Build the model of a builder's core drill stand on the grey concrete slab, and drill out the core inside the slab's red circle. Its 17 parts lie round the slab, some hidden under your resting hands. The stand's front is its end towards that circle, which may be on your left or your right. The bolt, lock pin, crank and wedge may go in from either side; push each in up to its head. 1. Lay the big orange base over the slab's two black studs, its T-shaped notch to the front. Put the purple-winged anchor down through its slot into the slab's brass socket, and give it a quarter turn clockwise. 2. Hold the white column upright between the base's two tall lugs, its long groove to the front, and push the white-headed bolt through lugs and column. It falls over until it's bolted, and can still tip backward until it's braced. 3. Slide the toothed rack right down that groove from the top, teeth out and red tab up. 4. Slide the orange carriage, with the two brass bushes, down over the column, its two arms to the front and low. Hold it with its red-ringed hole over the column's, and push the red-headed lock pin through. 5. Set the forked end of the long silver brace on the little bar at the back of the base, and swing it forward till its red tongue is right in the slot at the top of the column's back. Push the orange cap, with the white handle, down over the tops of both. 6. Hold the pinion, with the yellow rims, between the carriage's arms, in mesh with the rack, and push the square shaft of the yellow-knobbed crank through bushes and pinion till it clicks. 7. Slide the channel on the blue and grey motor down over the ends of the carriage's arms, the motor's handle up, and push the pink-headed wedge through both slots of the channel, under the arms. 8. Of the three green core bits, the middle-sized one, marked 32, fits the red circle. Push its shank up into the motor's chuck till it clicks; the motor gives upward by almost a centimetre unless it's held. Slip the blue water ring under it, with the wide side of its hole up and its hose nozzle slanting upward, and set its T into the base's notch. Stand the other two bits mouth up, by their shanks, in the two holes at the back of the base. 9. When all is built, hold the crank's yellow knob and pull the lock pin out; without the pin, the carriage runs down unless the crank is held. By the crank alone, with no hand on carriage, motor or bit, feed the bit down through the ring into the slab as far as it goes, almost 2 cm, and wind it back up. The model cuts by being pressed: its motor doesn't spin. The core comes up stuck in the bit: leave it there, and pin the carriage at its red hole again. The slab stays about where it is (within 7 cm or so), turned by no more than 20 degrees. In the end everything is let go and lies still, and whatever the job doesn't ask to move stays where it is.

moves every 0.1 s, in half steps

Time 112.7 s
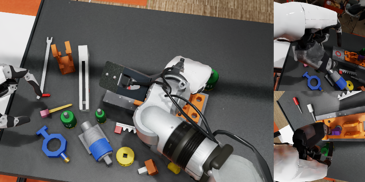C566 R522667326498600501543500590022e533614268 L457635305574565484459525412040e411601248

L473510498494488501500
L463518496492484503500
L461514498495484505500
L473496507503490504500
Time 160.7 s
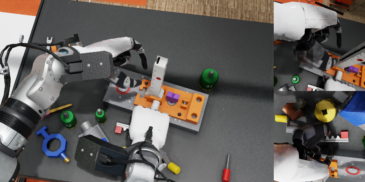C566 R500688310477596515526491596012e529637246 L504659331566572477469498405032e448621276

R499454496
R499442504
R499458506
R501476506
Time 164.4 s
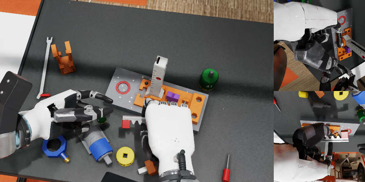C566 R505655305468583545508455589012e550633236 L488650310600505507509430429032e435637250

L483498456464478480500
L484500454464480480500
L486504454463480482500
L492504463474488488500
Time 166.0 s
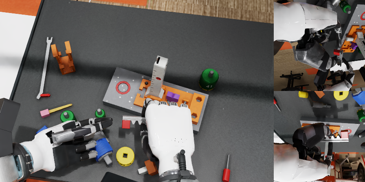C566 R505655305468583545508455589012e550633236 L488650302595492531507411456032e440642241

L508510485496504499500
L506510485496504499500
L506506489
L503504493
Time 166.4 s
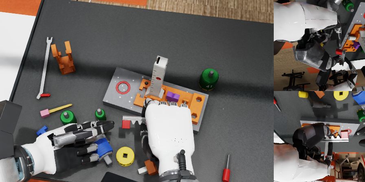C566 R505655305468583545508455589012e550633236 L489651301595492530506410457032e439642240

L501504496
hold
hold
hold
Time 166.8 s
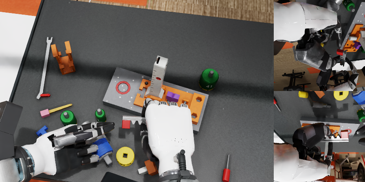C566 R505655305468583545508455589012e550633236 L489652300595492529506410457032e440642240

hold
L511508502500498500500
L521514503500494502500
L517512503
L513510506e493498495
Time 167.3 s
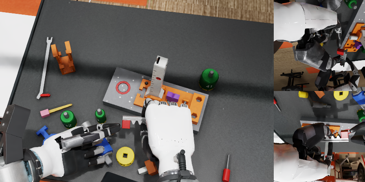C566 R505655305468583545508455589012e550633236 L492653300595492531507410457032e442643239

L513510508e486496500
L513508506
L513506506
L511508506
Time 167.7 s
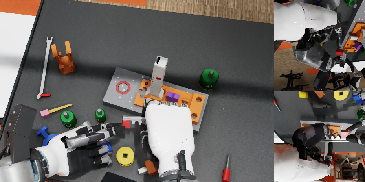C566 R505655305468583545508455589012e550633236 L494655301595493531507410457032e441642239

L513508508
L511506508
L509504507
L505502505
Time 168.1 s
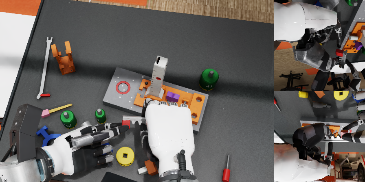C566 R505655305468583545508455589012e550633236 L495656301595493531508410457032e442643239

L503500504
L505498505502500498485
L509498505502500498485
L507498505500500500481
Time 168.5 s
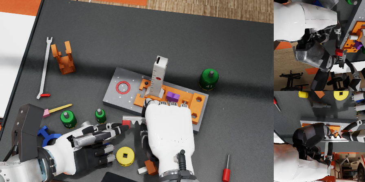C566 R505655305468583545508455589012e550633236 L496656302595493531507410457012e442643239

L505498503500500500489
L504496501
L502494502
L502494502
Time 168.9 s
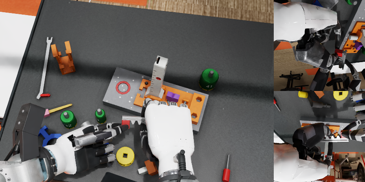C566 R505655305468583545508455589012e550633236 L496656302595493531508410457009e442643240

L503494504
L502494502
L502496502
L502496502
L502496502
L500496502
L500496502
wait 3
R500502500500500500514
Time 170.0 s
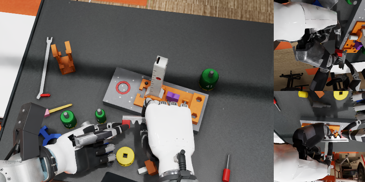C566 R505655305468583545508454589012e550633236 L497656302595493531508410458008e443643240

R500502500500500500511
R500502498500500500506
hold
hold
hold
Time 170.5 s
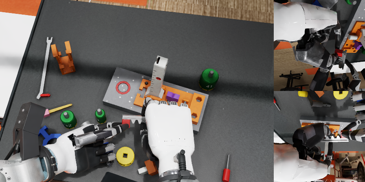C566 R505655305468583546508454588013e550633236 L497656302595493531508410458008e443643240

R501500496498500500519
R503496495498500500519
R505482491498500500511
R503460491 L496510499
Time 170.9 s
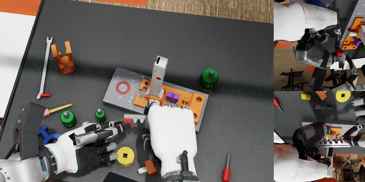C566 R506656304469585543509457590026e551633237 L498654302595489530504410456008e443643240

R502448489 L494512501499498506498
R503442491508498501500 L492516503499496506498
R501460496506498501500 L498510498
R500476500e500502498 L499506496
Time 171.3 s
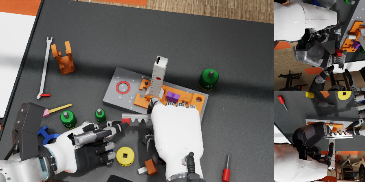C566 R507650302468584543508457590026e553630239 L496655303594492532507410457008e443643240

R496486503e495506495 L503502495
R497484507508500499500
R499484508508500499500
R499486506506500499500
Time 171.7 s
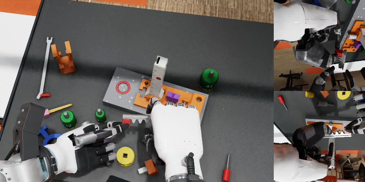C566 R507649302468584544509456589026e552631238 L497656302595492531507410457008e443643240

R499492504
R499492504
R498496502
R500496502
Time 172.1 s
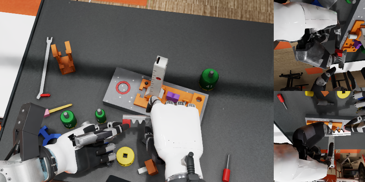C566 R507648302468584545508455589026e553631238 L497656302595492531507410457008e442643240

hold
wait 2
R525488504511498504500
R550478506519496507500
R569474499525494514500
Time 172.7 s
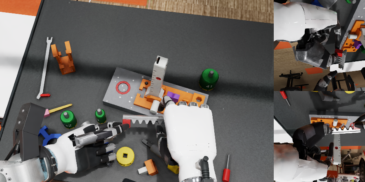C566 R514647302468580550509450586027e557628230 L497656302595492531507410457008e442643240

R564468497530488519500
R552468497526490520500
R554464495528488522500 L502484512511508506498
R561466488528490524500 L506468523522516511498
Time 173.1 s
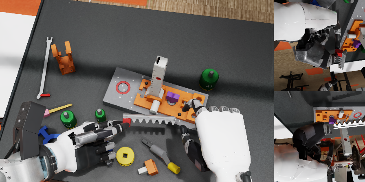C566 R525644301458569559509438578027e563620216 L497654303596492528507412453008e442642241

R555476487522492521500 L506470521520516511498
R557468487522492523500 L505476517518518511498
R565470479522490523500 L507478517518520513498
R567478477517492519500 L503480518518518513498
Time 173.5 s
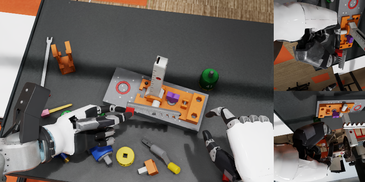C566 R534641297448557564510430570027e566613210 L499649306599496516506419442008e439639249

R571472476518494521500 L505480517516516513498
R577468473518494523500 L503480518519518515498
R580470470516494522500 L503476520519518515498e479466544
R558478482511498516500 L504474524521520519498
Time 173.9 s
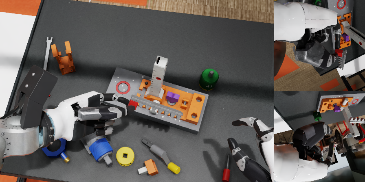C566 R544637292438545565512424564027e566612211 L500646308600505503505426433008e437634257

R535484492506504509500 L507466527526522520498
R520490501503506506500 L507460531528524522498
R516492501501506504500 L504462534529522526498
R517492503501506504500 L504460534529522526498
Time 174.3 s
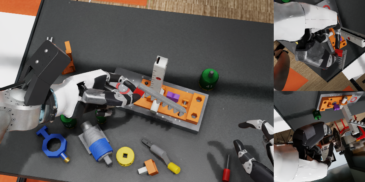C566 R545637292437543565513423563027e566612211 L503639312598518487501438421008e435625267

R517494503501506504500 L501460532529522528498
R517494503501506504500 L500460535529520528498
R511496502 L500456536531518527498
R504496501 L502454538531518527498
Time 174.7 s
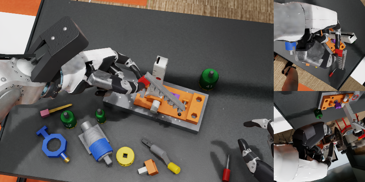C566 R547636292438541567516424563027e566612211 L505633315590537476496451413008e436614275

L501452540531518527498
L499450541533516527498
L497450541533516527498
L499446541533516529498
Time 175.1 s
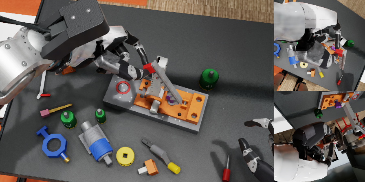C566 R547636292438541567516424562027e566612211 L506626318578555470489465407008e440601280

L499446543535514529498
L497446543535514529498
L499446541535516527498
L501444540535516529498
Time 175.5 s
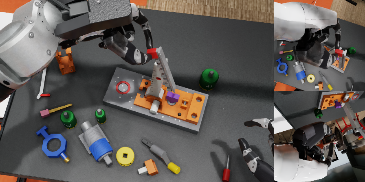C566 R547636292438541567516424562027e566612211 L507620322562573471481478404008e445591282

L501444540535514529498
L501446540535512529498
L499448541537512526498
L496458535527506518498
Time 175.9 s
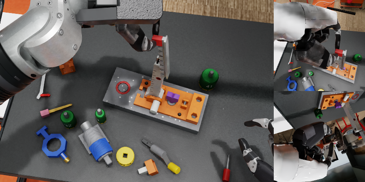C566 R547636292438541567516424562027e566612211 L509615325544587478472489404008e452583282

L496466535527506518498
L498470535530508521498
L499476533527506516498
L496482527519502505498
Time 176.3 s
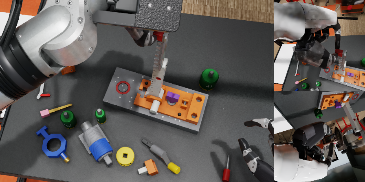C566 R547636292438541567516424562027e566612211 L509615327531594484467495406008e455581281

L496484523514498498498
L497484521512496496498
L497484521512496496498
L495480521512494496498
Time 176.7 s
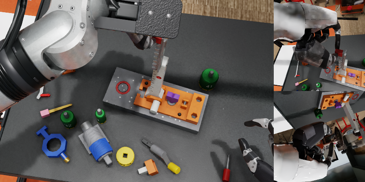C566 R547636292438541567516424562027e566612211 L509618327530594485465496406008e454583282

L497474519512496496498
L495470521511494494498
L495468521509494494498
L495468521509494494498
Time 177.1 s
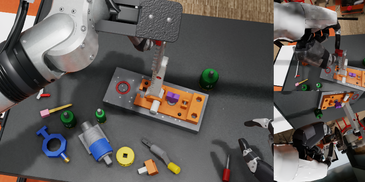C566 R547636292438541567516424562027e566612211 L509618328530594485466496406008e454583282

L495468521509494494498
L499472516509496494498
L500478512507498495498
L500484510506498497498
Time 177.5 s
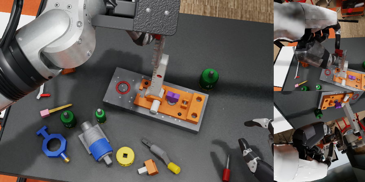C566 R547636292438541567516424562027e566612211 L509616329532594488467499406008e454582282

L499488508
L498496502
L501506494
L501506494
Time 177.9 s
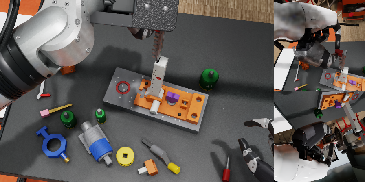C566 R547636292438541567516424562027e566612211 L508614331533594491468502405008e454582282

L501506494
L501504496
L501504496
L502504498
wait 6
L498502500502498500498
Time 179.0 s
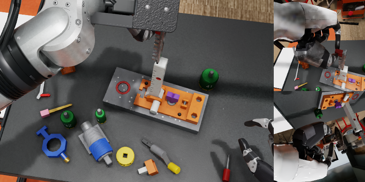C566 R547636292438541567516424562027e566612211 L509615330532594490468501405008e454582282

L498504500
L498504500502496500498
L498504502
hold
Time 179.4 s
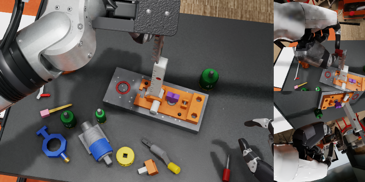C566 R547636292438541567516424562027e566612211 L508616330532594491469501405008e454583282

hold
hold
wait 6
L498500500502498498498
hold
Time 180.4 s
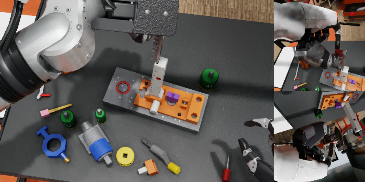C566 R547636292438541567516424562027e566612211 L508616330533594492470502405008e453583282

L500500500
L502502500
L500504500
L500506500
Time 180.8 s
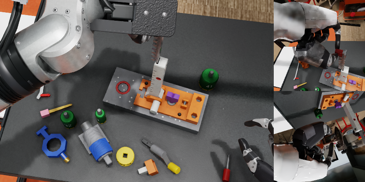C566 R547636292438541567516424562027e566612211 L508616330534594492471502404008e453583282

L502508500
L502510500
L500506500
L500504500
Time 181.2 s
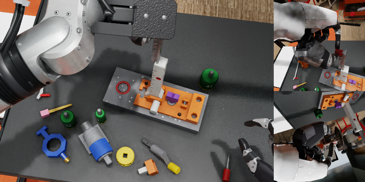C566 R547636292438541567516424562027e566612211 L508617330534594492470502405008e453584282

hold
hold
L500508498
L500514498
L500518498
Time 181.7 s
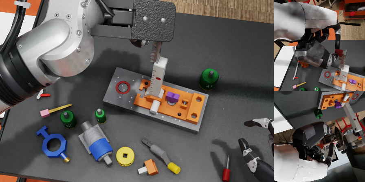C566 R547636292438541567516424562027e566612211 L508619330534594492470502404008e452585282

L500516500
L498510500
L498510502
L498512502
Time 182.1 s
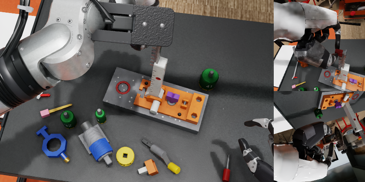C566 R547636292438541567516424562027e566612211 L508621330534594492471502404008e452586282

L500512500
L502506500
hold
hold
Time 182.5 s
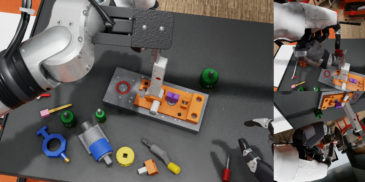C566 R547636292438541567516424562027e566612211 L508623330534594492471502404008e452587283

hold
L500512500
L500526500
L500534500
L500532500
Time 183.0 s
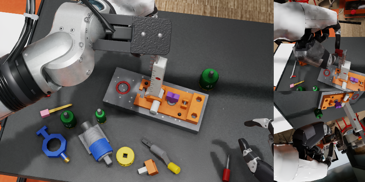C566 R547636292438541567516424562027e566612211 L507627330534594491471502404008e451590283

L500532500
L500532500
L500534502
L500534500
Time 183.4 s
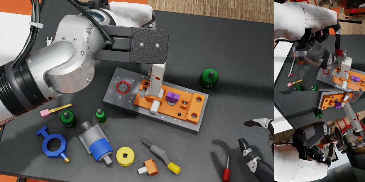C566 R547636292438541567516424562027e566612211 L507633331534594492471502404008e450593283

L502534500
L500534500
L500534500
L500536500501502504498
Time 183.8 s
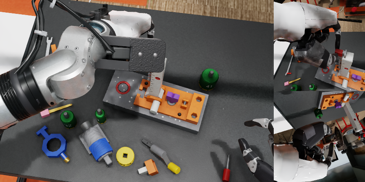C566 R547636292438541567516424562027e566612211 L507639331535593491472502404008e450597283

L502524500
L500522500
L498524500
L498526500
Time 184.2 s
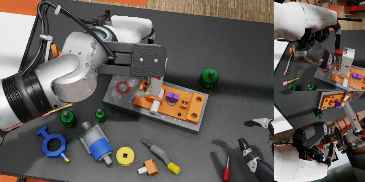C566 R547636292438541567516424562027e566612211 L507643331534594491471502404008e450599283

L500518500
L500514500
L500516500
L498520500
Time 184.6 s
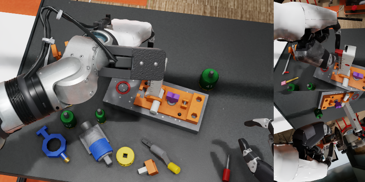C566 R547636292438541567516424562027e566612211 L507645331534594491471501404008e450600283

L498520500
L498514500
L500508500
L500506498
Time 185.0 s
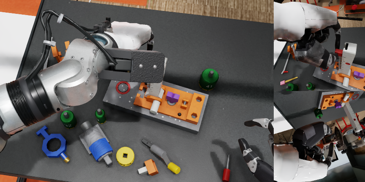C566 R547636292438541567516424562027e566612211 L507647331534594491471501404008e450601283

L500504498
hold
hold
hold
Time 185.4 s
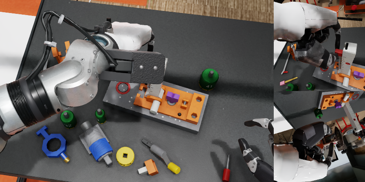C566 R547636292438541567516424562027e566612211 L507647331534594491471502404008e450601283

L498502500500500502514
L498502500500500500511
L498502500500500500506
hold
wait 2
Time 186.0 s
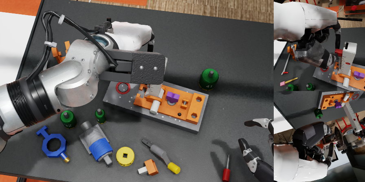C566 R547636292438541567516424562027e566612211 L507647331533594492470502404009e450601283

L498498500500500500515
L496494501500500500515
L494480501500500500510
L490464504
